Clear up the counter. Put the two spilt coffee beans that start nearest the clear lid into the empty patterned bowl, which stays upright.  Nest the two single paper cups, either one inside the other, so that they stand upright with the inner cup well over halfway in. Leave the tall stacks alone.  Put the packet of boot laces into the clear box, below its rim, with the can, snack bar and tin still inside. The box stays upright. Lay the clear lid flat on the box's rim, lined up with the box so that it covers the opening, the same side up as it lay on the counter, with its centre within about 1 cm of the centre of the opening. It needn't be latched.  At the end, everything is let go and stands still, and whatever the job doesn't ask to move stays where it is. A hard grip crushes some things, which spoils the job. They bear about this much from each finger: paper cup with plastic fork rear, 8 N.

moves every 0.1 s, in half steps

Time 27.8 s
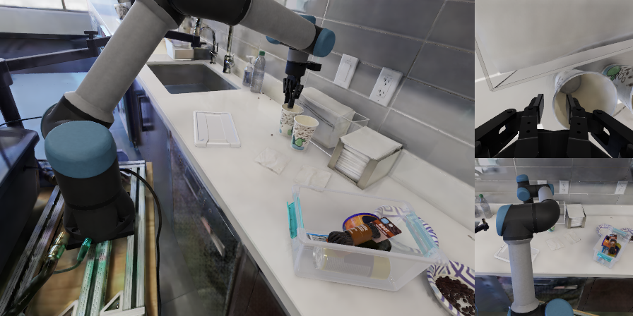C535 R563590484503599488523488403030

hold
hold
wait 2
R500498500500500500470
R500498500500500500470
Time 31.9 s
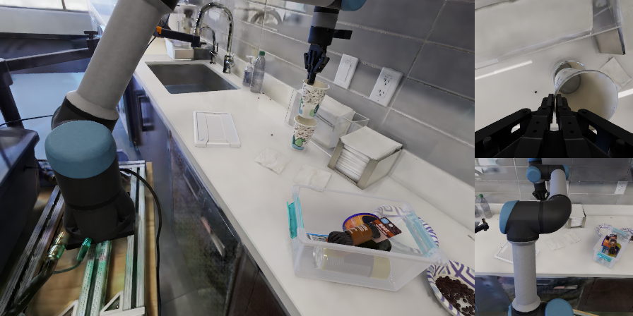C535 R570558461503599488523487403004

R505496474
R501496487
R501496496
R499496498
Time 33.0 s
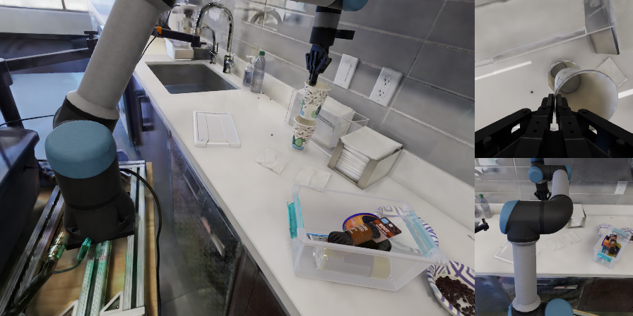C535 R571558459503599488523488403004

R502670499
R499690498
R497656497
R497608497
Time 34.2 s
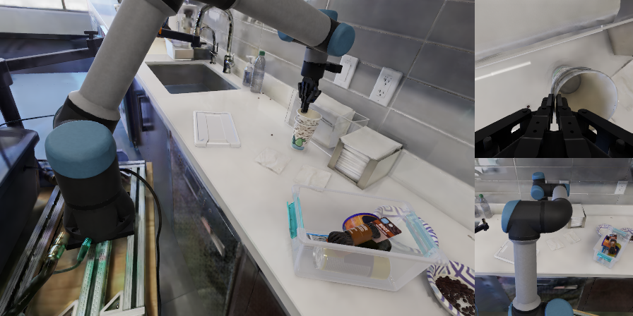C535 R571583458503599488523488403004

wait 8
R501496502
R501496502
hold
hold
hold
hold
hold
R500498500500500500516
R500498500500500500516
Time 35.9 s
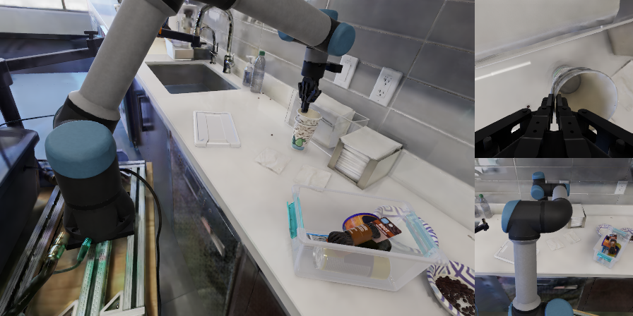C535 R571583458503599488523488403004

R500496500500500500516
R500494500500500500516
R500476500500500500510
R500458500
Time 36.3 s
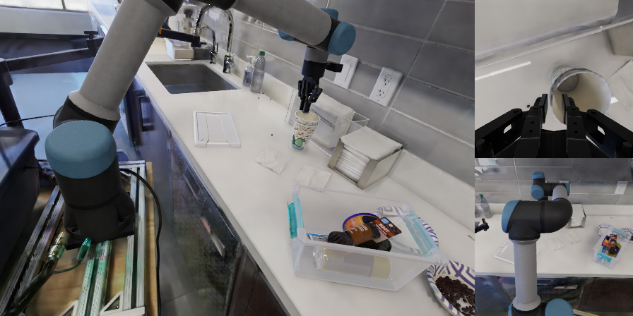C535 R571582458503599488523488403020

R484432496504502501500
R471412491509504502500
R459410488515508502500
R452416484519510503500
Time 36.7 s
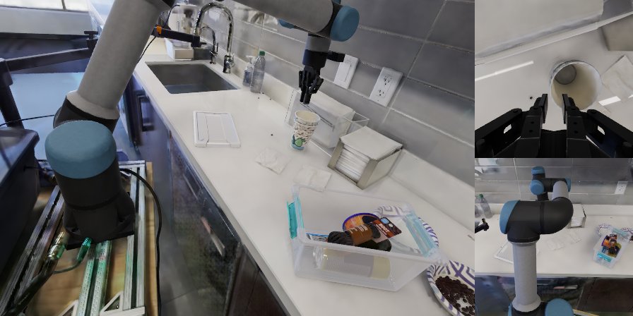C535 R568573458502600491521491403020

R461440488518508503500
R472464489511506503500
R483482492507502502500
R492494494
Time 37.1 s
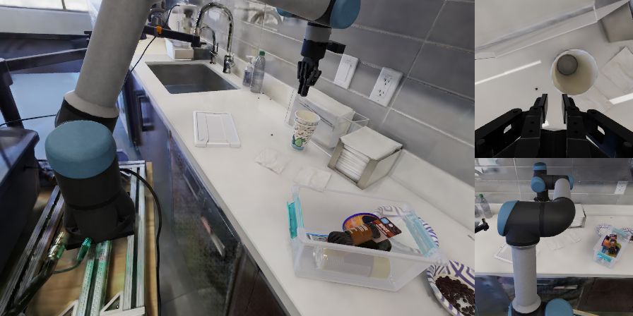C535 R565567457501600496519496402020

R497500497
R497502497
hold
hold
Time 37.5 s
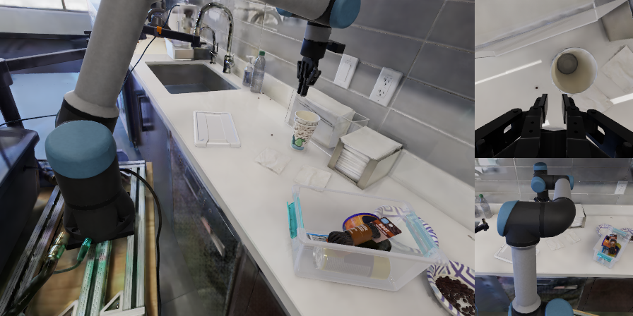C535 R564566456501600497519497402020

hold
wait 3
R496504501
R481516499
R457534493
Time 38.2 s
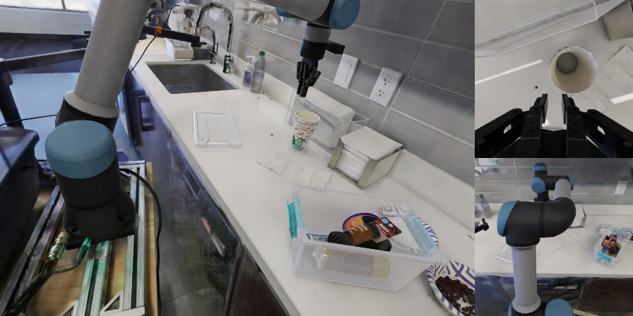C535 R564567456501600497519497402020

R426556489502502499500
R393580482
R362600472
R334616461
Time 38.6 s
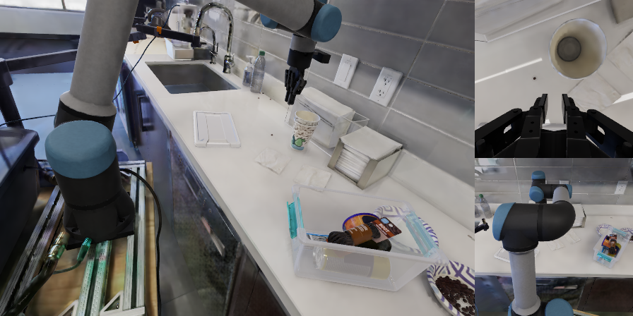C535 R552576454501600498518497402020

R310628449502502501500
R290634440
R335604450
R329604445
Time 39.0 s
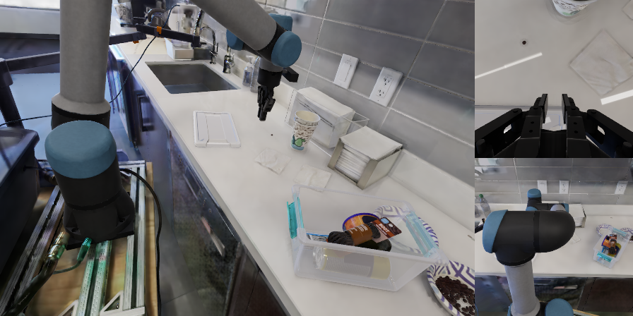C535 R530591447500600498518498402020

R328602440
R322602433502500501500
R325598430
R346584437
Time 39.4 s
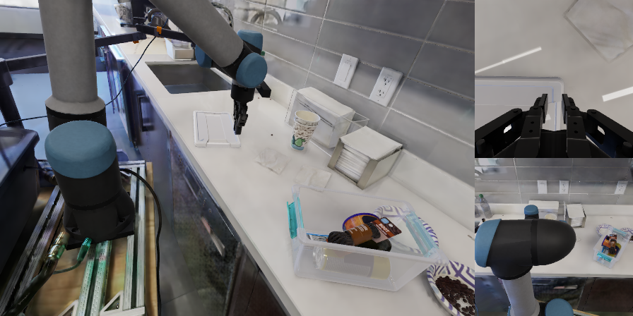C535 R510603440500600499517499402020

R382562449
R423540467
R453524482
R475512492
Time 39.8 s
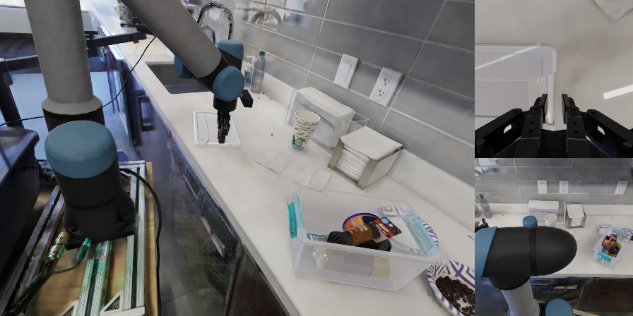C535 R499609435500600499517500402020

R487506497
R494502500
R496502501
hold
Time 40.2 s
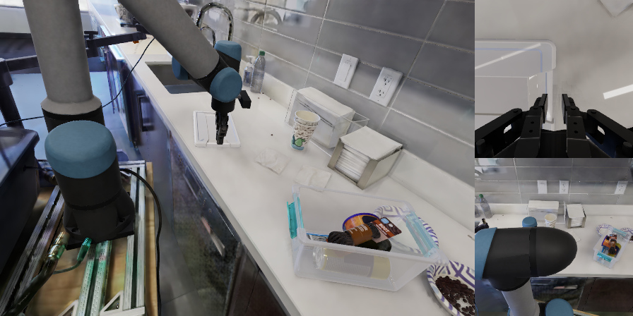C535 R497609435500600500518500402020

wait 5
R501504502
R501504502
R501506502
R501506504
R501506502
R499506502
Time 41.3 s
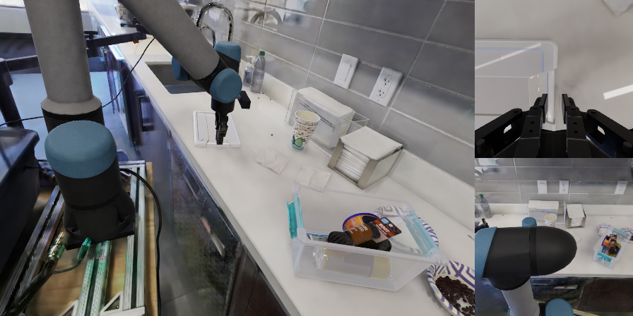C535 R497610435500600500518500402020

R499506504
R499506502
R499506502500502500500
R499508502
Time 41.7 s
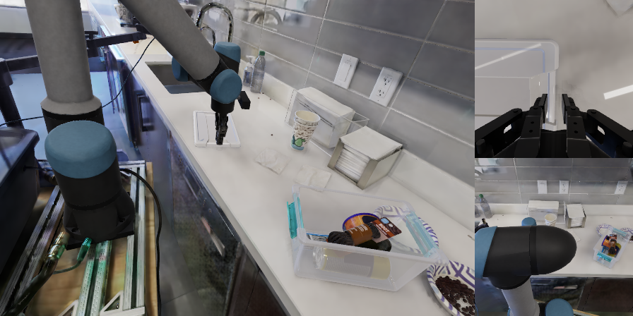C535 R497610435500600500517500402020

R501508502
R499508502
R499508502
R499506502
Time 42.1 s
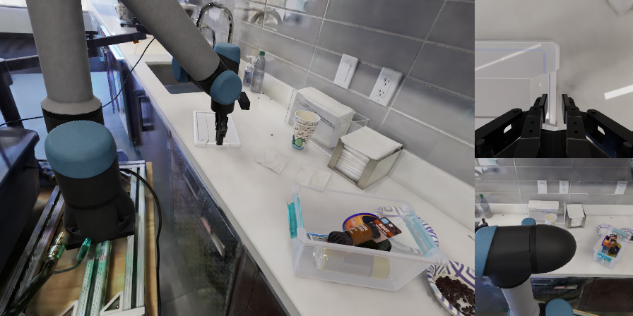C535 R497611436500600500517500401020

R499508502
R499508502
R499508502
R499508502
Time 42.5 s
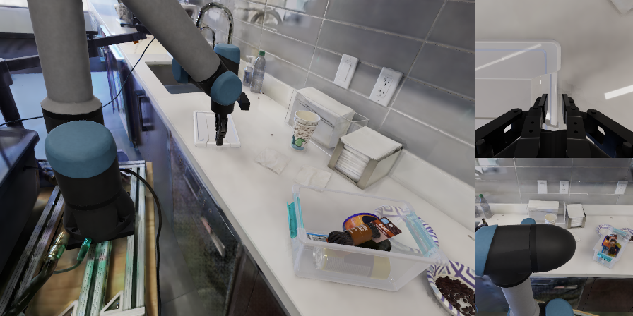C535 R497612436500600500517500401020

R498508501
R500508500
R499506498
R499506498
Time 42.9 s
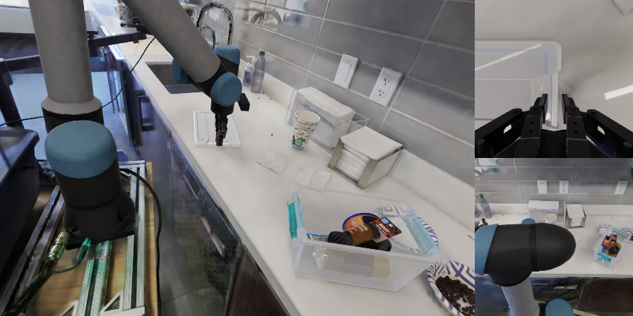C535 R497612436500600500517500401020

R499506498
R499506498
R499506498
R500506500
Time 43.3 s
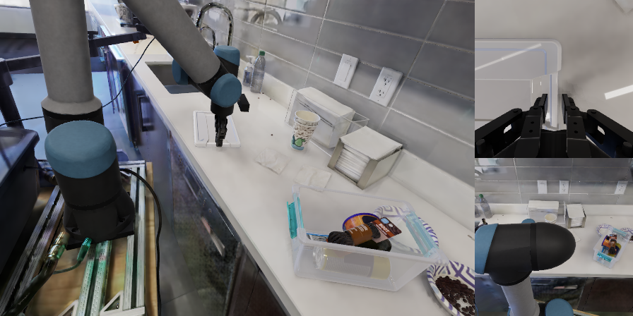C535 R497613436500600500517500401020

R500506500
R500500500
R500500500
R500498500
hold
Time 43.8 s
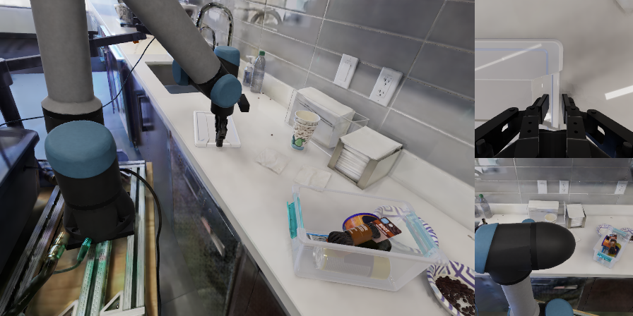C535 R497613437500600500517500401020

R500496500500500500480
R500496500500500500480
R500496500500500500480
hold
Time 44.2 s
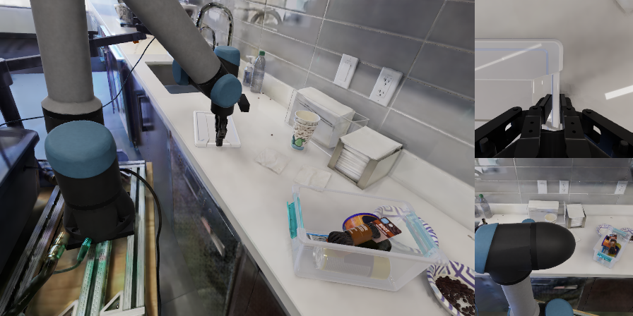C535 R497613437500600500517500401012

R500496500500500500488
R500498500500500500488
R500498500500500500490
R500498500500500500490
R500498500500500500490
R500474500
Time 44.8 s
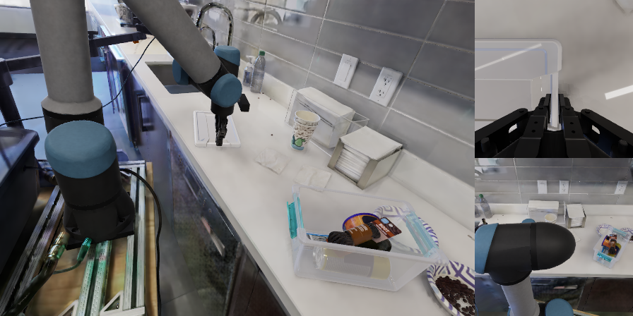C535 R497613437500600500517500401010

R500448500
R500408500500510500490
R501374502501520498490
R502348501501532498490
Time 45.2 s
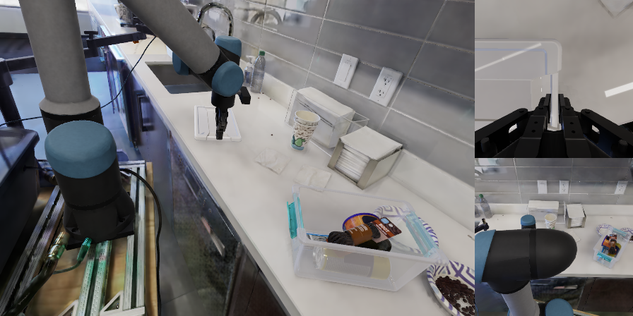C535 R497604436499600500513500401010

R502334501501540498490
R500326500501546498490
R500322500499548498490
R500338500499546498490
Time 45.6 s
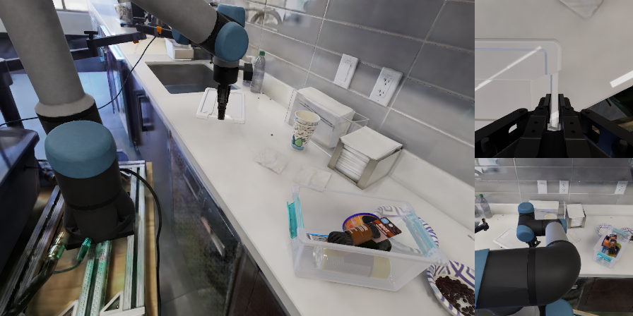C535 R497585437500600500495500400010

R500354500499540498490
R500394500501530498490
R500428500502518499490
R500458500502510499490
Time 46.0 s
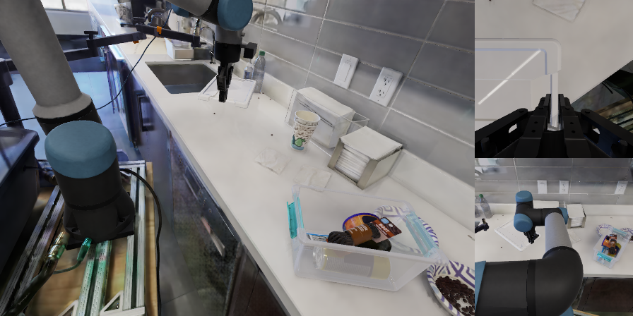C535 R497571436500600499482499402010

R500476500
R501484502
R502490501
R502492501
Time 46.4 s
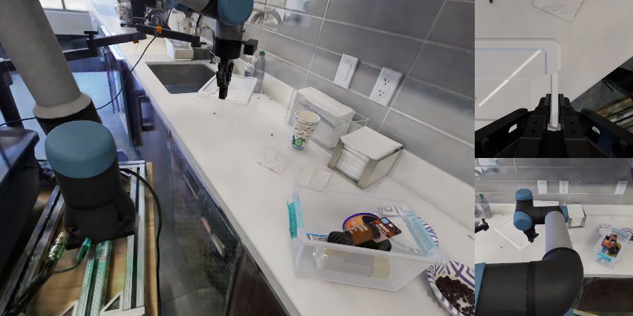C535 R497569436500600500480500402010

R502494499
R500498500
hold
hold
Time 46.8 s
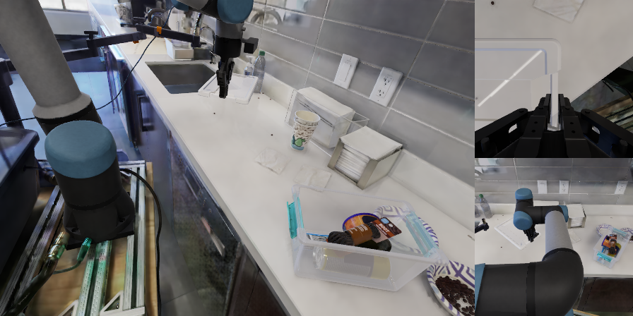C535 R497569437500600500480500402010

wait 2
R509502493500504500490
R535504476500516500490
R572506447500534500490
R616510408500556500490
R653514364498578501490
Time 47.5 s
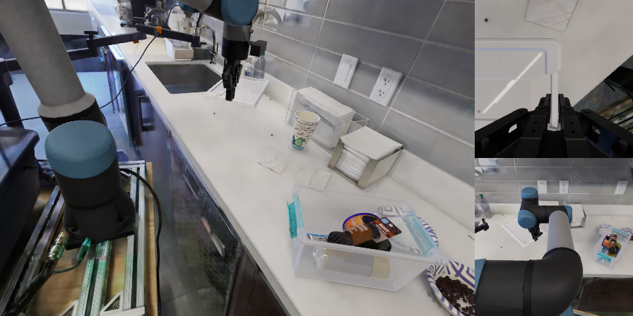C535 R503569433500600500472500404010

R682516317498598501490
R646512346498580501490
R653514310500590500490
R650516276500600500490
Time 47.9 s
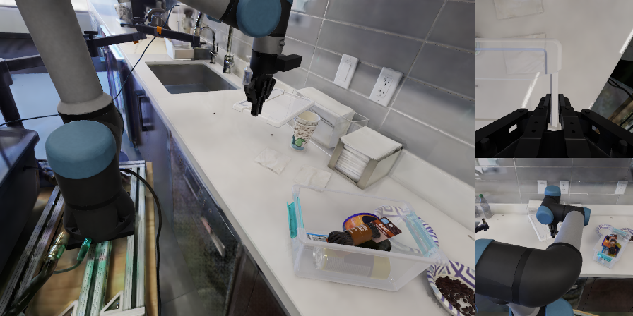C535 R524571411500600500436500423010

R617512314500580500490
R615514277500592500490
R603516250500598500490
R577512296500580500490
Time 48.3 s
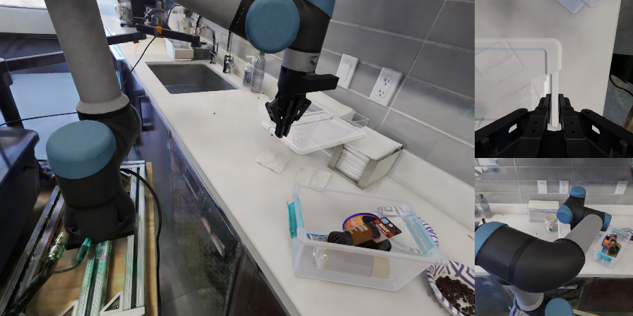C535 R539572385500600500412500453010

R566514274501586502490
R550514268501586502490
R537514266501586502490
R523512284500578500490
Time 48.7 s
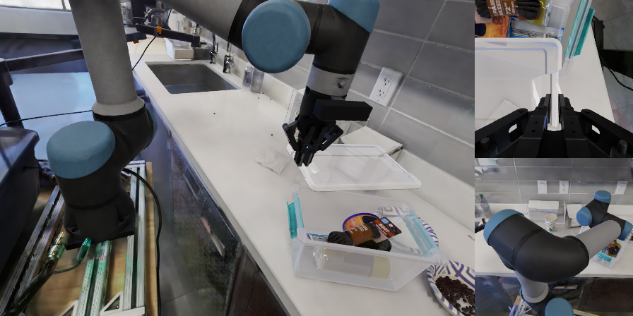C535 R545573361500600500402500482010

R513510330500560500490
R506508386500540500490
R502506433500524500490
R501504465500512500490
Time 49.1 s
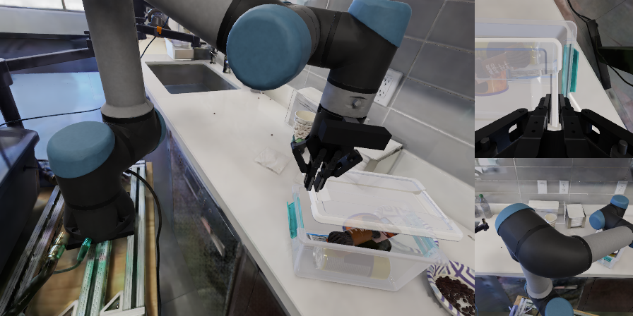C535 R547574342500600500400500506010

R502502483
R502502491
R501502496
hold
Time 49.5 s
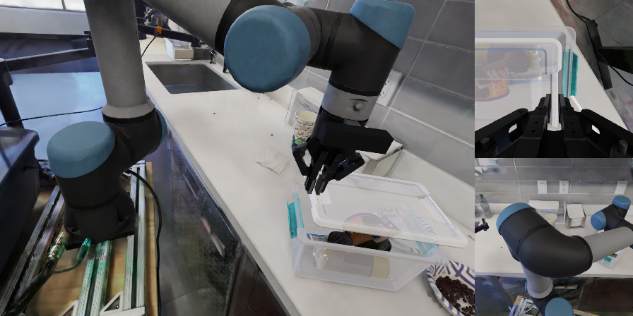C535 R547575340500600500400500508010

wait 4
R487508491
R463524473500502500490
R449532464
R454528467
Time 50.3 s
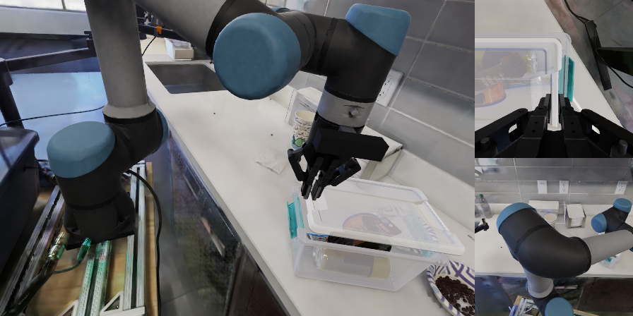C535 R544577337500600500400500509010

R465520479
R478510487
R486506495
R491502498
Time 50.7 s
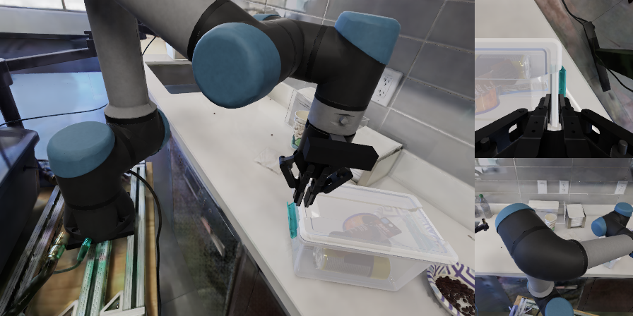C535 R541579335500600500400500509010

R494500500
hold
hold
hold
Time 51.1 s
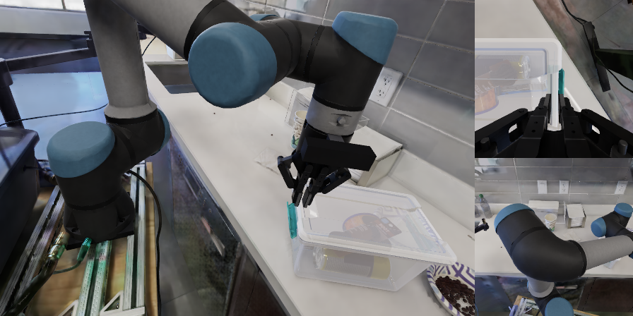C535 R540579335500600500400500509010

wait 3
R502502501
R502504501
R502506501
R502506501
R500508500
R500510500
R500510500
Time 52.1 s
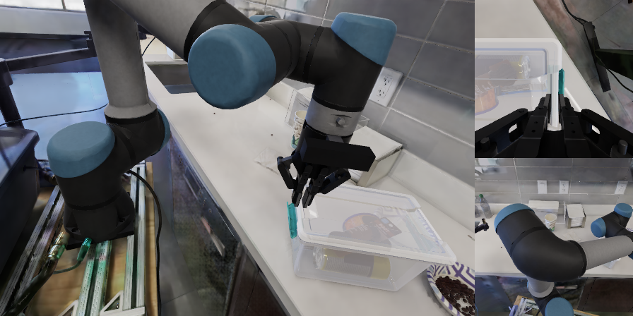C535 R540579335500600500400500509010

R500510500
R500510500
R500510500
R500510500
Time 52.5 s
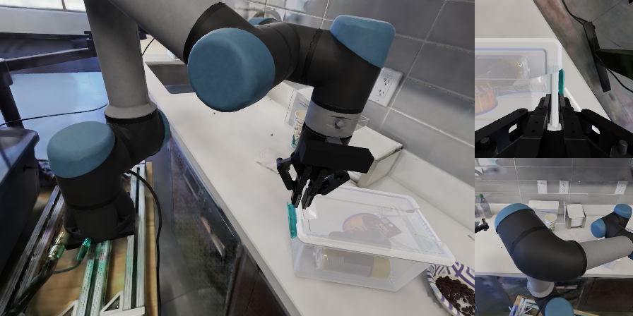C535 R540580335500600500400500509010

R502510499
R502510499
R502510499
R500510500
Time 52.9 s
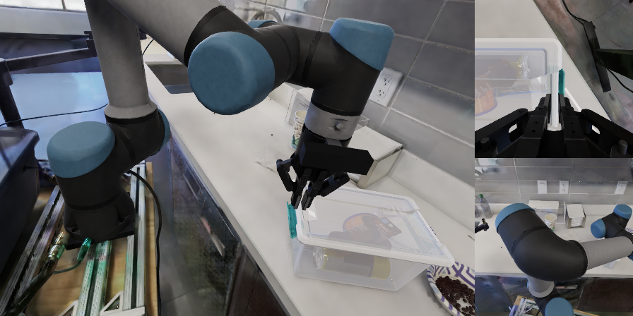C535 R540581335500600500400500509010

R501510502
R501510502
R500512500
R500510500
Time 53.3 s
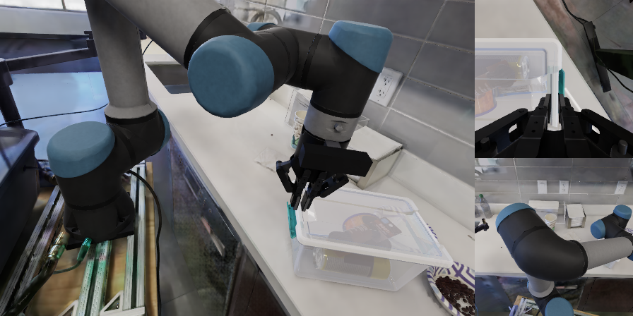C535 R540581335500600500400500509010

R500508500
R500506500
R500504500
R500504500
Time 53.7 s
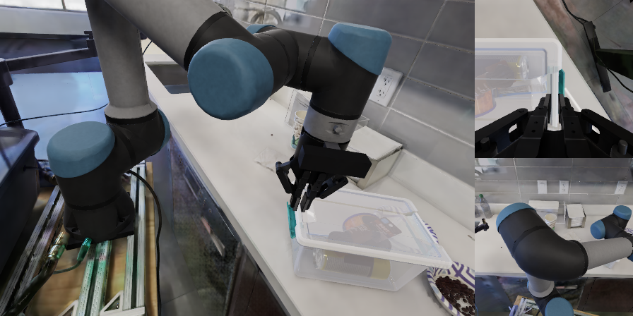C535 R540582335500600500400500509010

hold
hold
hold
hold
hold
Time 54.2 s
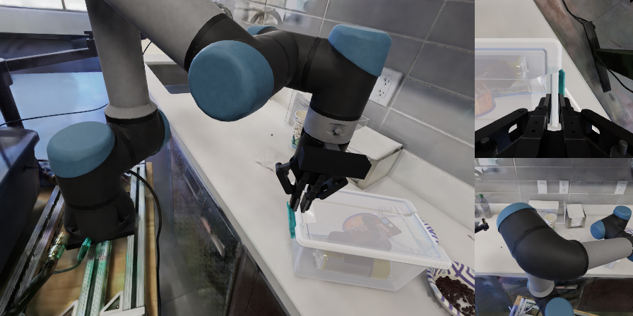C535 R540582335500600500400500509010

R500498500500500500514
R500498500500500500510
R500496500500500500510
R500496500500500500510
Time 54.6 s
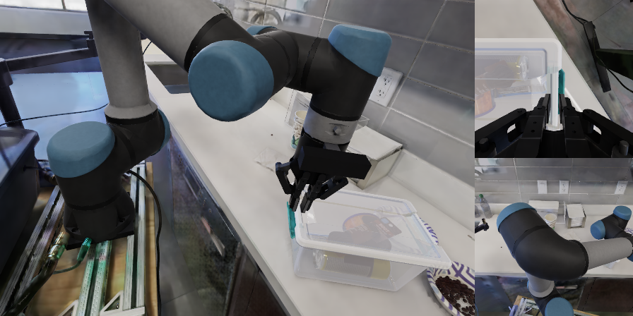C535 R540582335500600500400500509017

R500464500500500500507
R502432499
R502402499500492500500
R502382499500484500500
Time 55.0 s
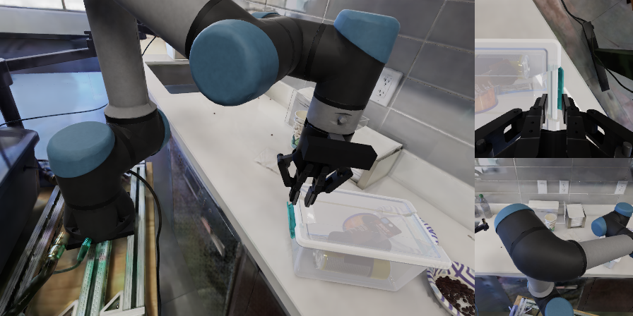C535 R540577335499600500400499508020

R502404499499484498500
R500430500499488498500
R500456500499492498500
R500474500
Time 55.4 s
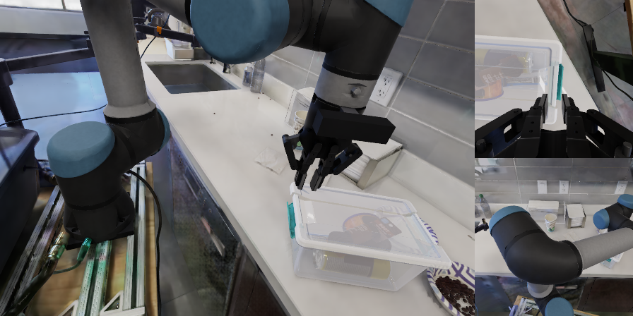C535 R540568335499600500400499503020

R502484499
R502490499
R502492499
R502496499
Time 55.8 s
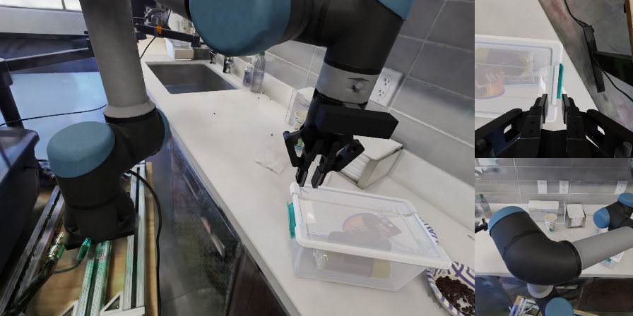C535 R540566335500600500400500502020

hold
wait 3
R505504509500496500500
R522508533500480500500
R545514573500458500500
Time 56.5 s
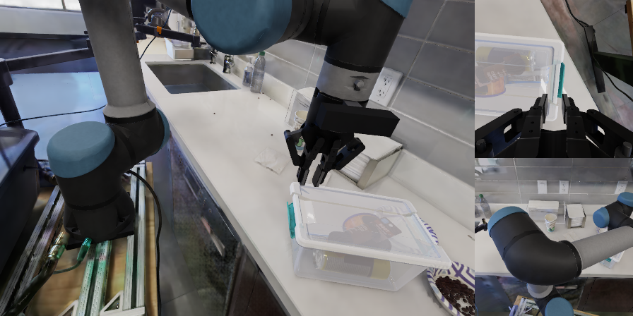C535 R541566336500600500400500499020

R571524622500432500500
R593534678500404500500
R605546737500380500500
R582540699501400502500
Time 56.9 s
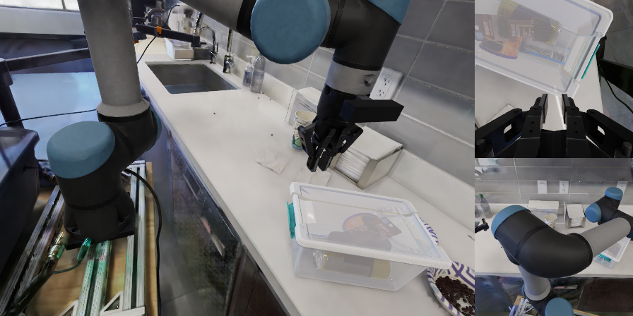C535 R551569355501600500406500465020

R575550743501386502500
R560562786499374502500
R543554737500398500500
R525566786500382500500
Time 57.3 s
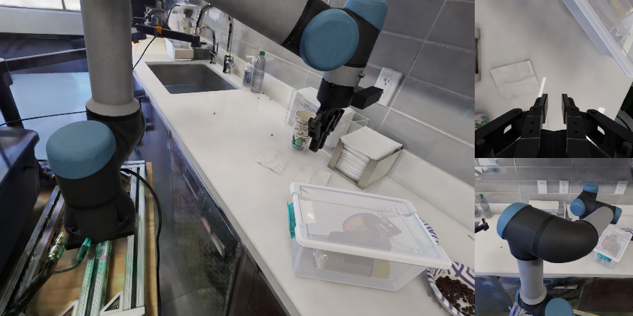C535 R560575385500600500433500426020

R511552713500412500500
R489566760500396500500
R486552699498422501500
R462566747498404501500
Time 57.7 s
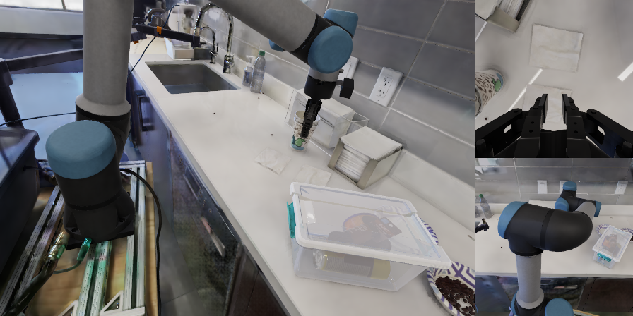C535 R560582413500600500467500406020

R436576779498392501500
R443564729500412500500
R419572742500406500500
R408572731500410500500
